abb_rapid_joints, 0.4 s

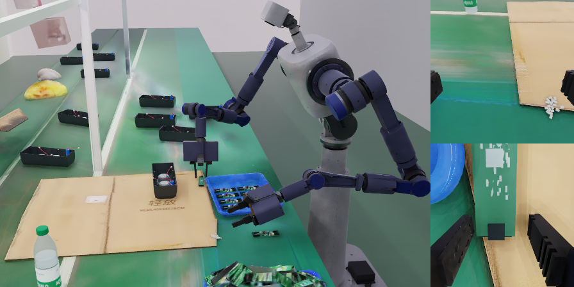R joints -35 78 53 -97 35 101 -41, 425 -137 24, 2 21 -98, 99 -11 0, 38. L joints 92 93 -80 -124 23 27 -17, 365 434 129, 92 1 -38, 2 -100 2, 82. Camera 568 1775 870, -10 -93 -34, -99 11 0
T_ROB_R: MoveAbsJ [-34.8,77.6,53.2,-96.8,35.2,101.2,-41.3], vmax, fine, tool0;
T_ROB_R: g_MoveTo 37.8;
T_ROB_L: MoveAbsJ [91.9,93.4,-79.7,-123.6,23.4,27.3,-17.3], vmax, fine, tool0;
T_ROB_L: g_MoveTo 82.0;

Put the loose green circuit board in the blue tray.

T_ROB_R: MoveAbsJ [-35.0,77.9,52.9,-96.4,34.9,100.7,-41.4], vmax, fine, tool0;
T_ROB_R: g_MoveTo 37.3;
